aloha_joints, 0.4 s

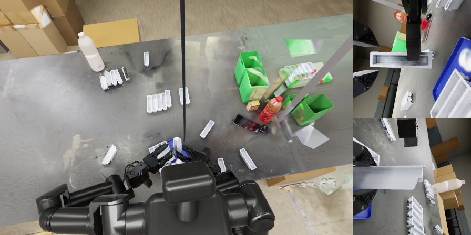R joints 29 -6 11 -123 -5 20 33, 355 -6 126, 65 70 -28, 65 -71 -27, 38. L joints -27 75 -78 -136 -122 13 -19, 341 48 210, 65 -71 -27, 65 71 -27, 42. Camera -26 19 1268, 46 -2 -89, -9 -100 -2
[-0.477, 1.310, -1.363, -2.378, -2.123, 0.221, -0.330, 0.41, 0.499, -0.107, 0.184, -2.150, -0.079, 0.342, 0.570, 0.37]

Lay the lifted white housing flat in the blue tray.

[-0.491, 1.286, -1.353, -2.367, -2.111, 0.188, -0.330, 0.42, 0.497, -0.109, 0.184, -2.151, -0.081, 0.340, 0.570, 0.00]
